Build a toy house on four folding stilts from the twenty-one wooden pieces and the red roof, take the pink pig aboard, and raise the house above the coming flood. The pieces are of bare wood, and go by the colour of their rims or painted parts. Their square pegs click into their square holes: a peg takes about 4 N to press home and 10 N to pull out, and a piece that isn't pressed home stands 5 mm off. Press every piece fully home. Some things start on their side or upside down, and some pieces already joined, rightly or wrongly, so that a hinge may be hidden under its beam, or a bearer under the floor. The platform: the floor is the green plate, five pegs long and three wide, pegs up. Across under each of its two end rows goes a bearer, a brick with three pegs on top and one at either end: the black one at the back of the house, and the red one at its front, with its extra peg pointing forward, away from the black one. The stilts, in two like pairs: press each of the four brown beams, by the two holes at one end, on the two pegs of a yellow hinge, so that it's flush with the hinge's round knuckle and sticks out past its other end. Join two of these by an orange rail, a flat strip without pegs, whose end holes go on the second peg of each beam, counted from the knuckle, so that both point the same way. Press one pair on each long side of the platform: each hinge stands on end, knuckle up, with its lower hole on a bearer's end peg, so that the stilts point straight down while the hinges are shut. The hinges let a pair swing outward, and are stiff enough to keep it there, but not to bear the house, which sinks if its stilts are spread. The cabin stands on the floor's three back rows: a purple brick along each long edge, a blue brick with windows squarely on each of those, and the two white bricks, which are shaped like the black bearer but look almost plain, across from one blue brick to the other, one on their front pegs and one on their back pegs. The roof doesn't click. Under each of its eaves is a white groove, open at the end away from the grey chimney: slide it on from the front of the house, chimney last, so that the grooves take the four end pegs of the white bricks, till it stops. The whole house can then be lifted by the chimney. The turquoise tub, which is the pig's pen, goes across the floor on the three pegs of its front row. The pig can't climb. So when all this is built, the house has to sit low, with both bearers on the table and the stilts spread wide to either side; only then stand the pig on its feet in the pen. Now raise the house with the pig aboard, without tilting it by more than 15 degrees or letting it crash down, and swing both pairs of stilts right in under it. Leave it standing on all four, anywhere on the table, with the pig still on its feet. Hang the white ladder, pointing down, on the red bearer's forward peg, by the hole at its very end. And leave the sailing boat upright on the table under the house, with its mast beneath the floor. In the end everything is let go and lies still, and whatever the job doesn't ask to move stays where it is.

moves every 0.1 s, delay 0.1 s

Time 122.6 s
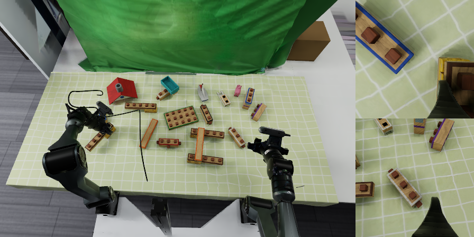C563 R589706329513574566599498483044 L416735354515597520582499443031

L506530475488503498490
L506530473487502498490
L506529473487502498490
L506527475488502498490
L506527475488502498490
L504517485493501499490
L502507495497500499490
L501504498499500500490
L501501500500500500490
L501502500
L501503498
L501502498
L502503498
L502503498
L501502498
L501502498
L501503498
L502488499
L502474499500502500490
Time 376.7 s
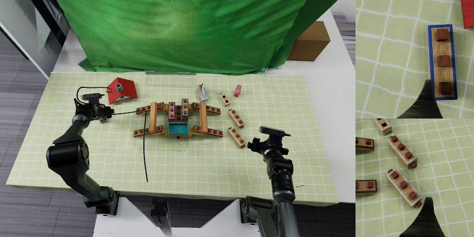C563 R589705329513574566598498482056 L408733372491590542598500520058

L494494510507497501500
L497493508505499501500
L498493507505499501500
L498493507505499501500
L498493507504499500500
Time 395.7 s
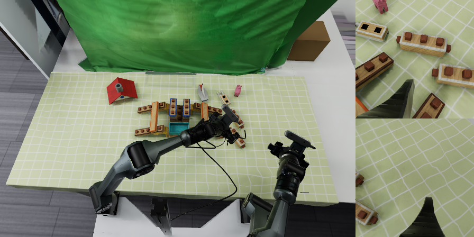C563 R611705320538573557585497447056 L561719349556573540559499419097

L526512493504508497500
L518501500503504496500
L513492502502502495500
L510485501502501495500
L509483501503501495500
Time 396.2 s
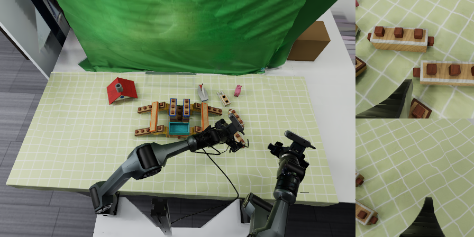C563 R611705320538573557585497447056 L566728345557574535551501414099

L508485501502501495500
L507486500502501495500
L506488500502501496500
L504490500501500497500
L503492500
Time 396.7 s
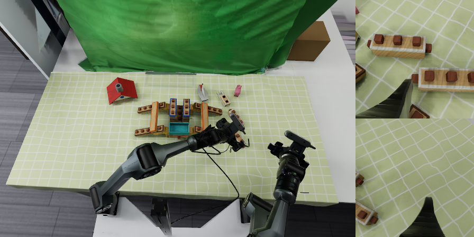C563 R611705320538573557585497447056 L568726345560572536551501414099

L501494500
L500497500
L500498500
hold
hold
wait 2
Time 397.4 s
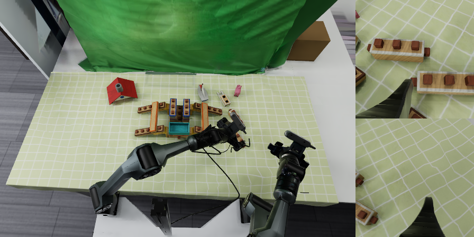C563 R611705320538573557585497447056 L569724345561571536551500414099

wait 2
L504508501
L508516503
L512522505
L513530507
L511530507
L509526506
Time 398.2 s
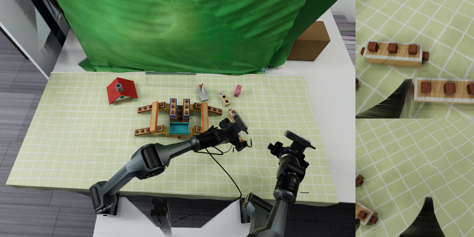C563 R611705320538573557585497447056 L572728346562570536551500414099

L507520506
L505516505
L503513504500500501494
L500511503500501501494
L499510502
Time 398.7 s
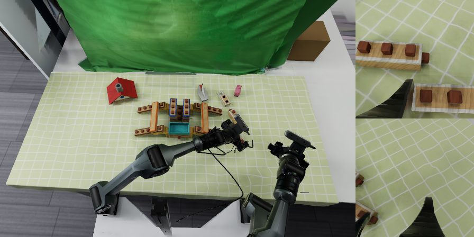C563 R611705320538573557585497447056 L575733347562570536551500414095

L499509502
L498510502
L498510502
L498509502499500501460
L499507501499500501460
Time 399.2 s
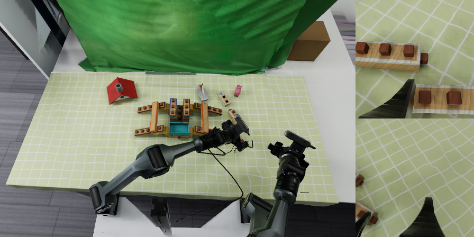C563 R611705320538573557585497447056 L576734347562570536550500413086

L499504501500500501460
L499503501500499501460
L498503501500499501460
L498502500500499501472
L499502500500500501490
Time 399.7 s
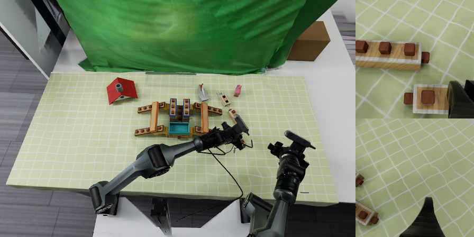C563 R611705320538573557585497447056 L575735348562570536550500414005

L500502498
L500502498
L500502498
L500502498
L500502498
L500501498
L500501498
L500502498
L500501499
L500501499
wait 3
L499490499
L499479499
L499481500
L500482501
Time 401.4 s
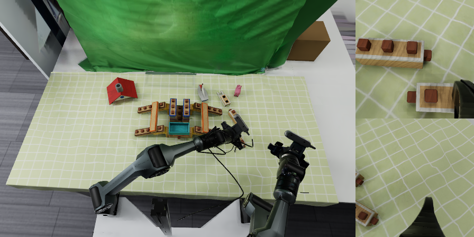C563 R611705320538573557585497447056 L574734348560572536550501414000

L502482503501499497540
L502482503501499496540
L502483503501499496540
L503482505501500495540
L502484505501500496540
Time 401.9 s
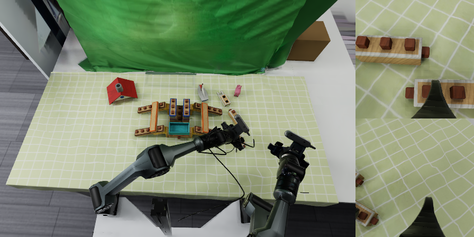C563 R611705320538573557585497447056 L574734347559573535550501413054

L502487505501499496537
L502490504501500497521
L501494503501500498507
L501498502
hold
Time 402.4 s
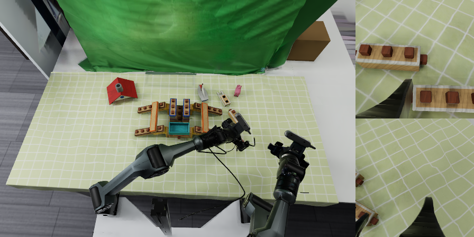C563 R611705320538573557585497447056 L575730347561571535550500413099

hold
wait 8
L493489496
L487478492
L480473487
L476472485
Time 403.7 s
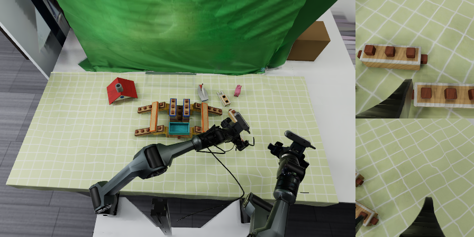C563 R611705320538573557585497447056 L573726346561571535550500413099

L484492490
L495510497
L500515500
L499514499
L498512499
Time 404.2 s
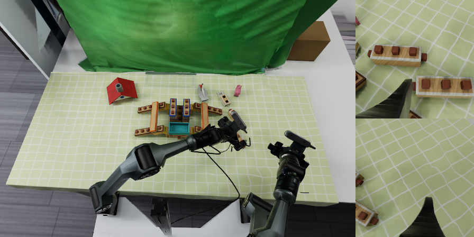C563 R611705320538573557585497447056 L569721344563569536550500413099

L498511499
L498511498
L498511498
L498510499
L499507499
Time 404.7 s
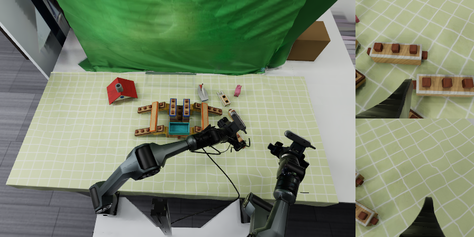C563 R611705320538573557585497447056 L569722344562570536550500414099

L499503499
hold
hold
L500498500
L501498500
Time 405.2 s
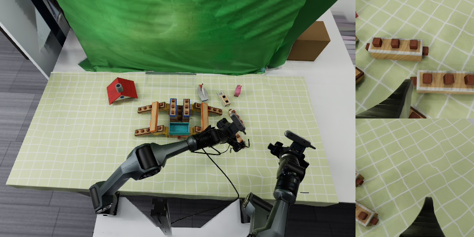C563 R611705320538573557585497447056 L568724344561571536550500414099

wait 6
L505507501
L511515502
L514521504
L514524505
L512521505
L511516505
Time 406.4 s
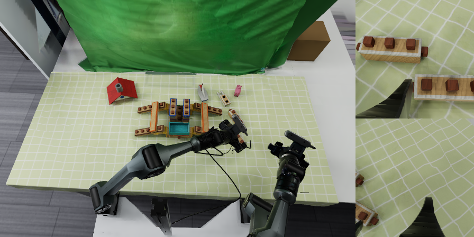C563 R611705320538573557585497447056 L572731345561571536550500414099

L509511505
L507508504
L504504503500501499494
L502502502500501500494
hold
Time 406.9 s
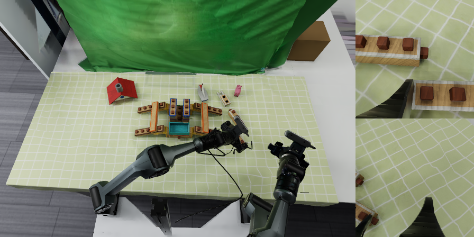C563 R611705320538573557585497447056 L575736347561571536550500413095

hold
hold
hold
L500502500499500500460
L500501500500500500460
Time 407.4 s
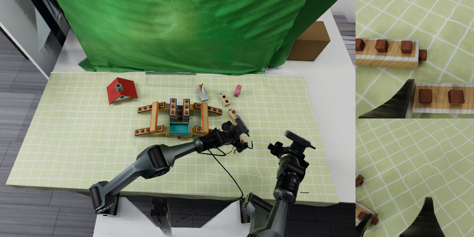C563 R611705320538573557585497447056 L576735347562570535549500413086

L499501500500499500460
L499501500500499500460
L499501500500500500460
L499501501500500500460
hold
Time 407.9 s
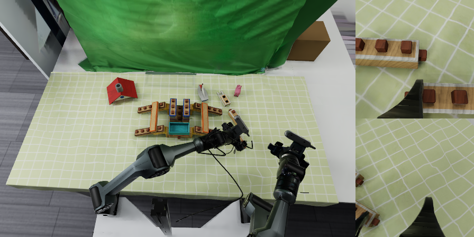C563 R611705320538573557585497447056 L576735347562570535550500413076

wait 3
L499485499
L499469499
L479460512498491502490
L461452525497483502490
L448447534497476500490
L439450540497473500490
L437453538498472499490
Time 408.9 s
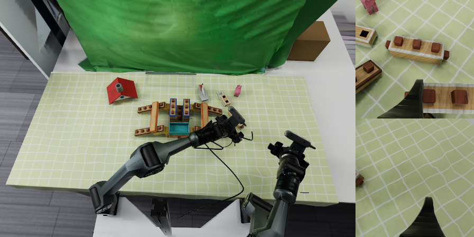C563 R611705320538573557585497447056 L565722354553573543564499423076

L437454535499472499490
L437453531501471497490
L436451529502471496490
L433453525503471496490
L431455523503471496490
